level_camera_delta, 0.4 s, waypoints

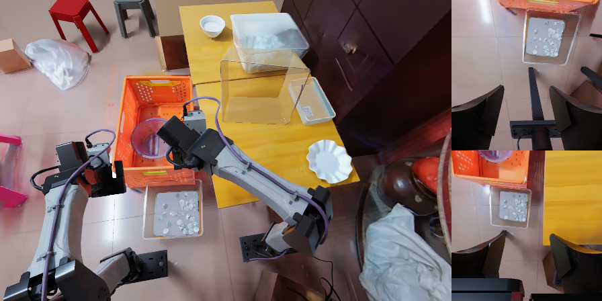R -45 645 271, -11 85 51, 99 3 17, 75. L -320 744 197, -3 93 36, 99 -2 15, 75. Camera 844, 7 90 42, 100 -8 0

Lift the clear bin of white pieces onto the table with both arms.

R432606483511510505499 L492592509508504500497
